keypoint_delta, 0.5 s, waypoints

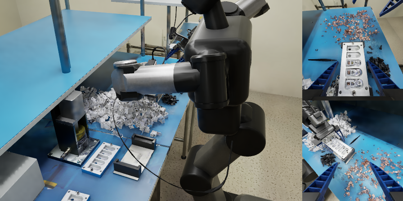R 107 616 1362, -72 65 -24, -30 1 95, 101. L 5 696 1228, 26 67 70, 94 0 -35, 95. Camera 755, 0 54 84, 100 0 0

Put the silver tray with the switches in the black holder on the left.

R500500500502500495499500503 L501507500496500502506501499
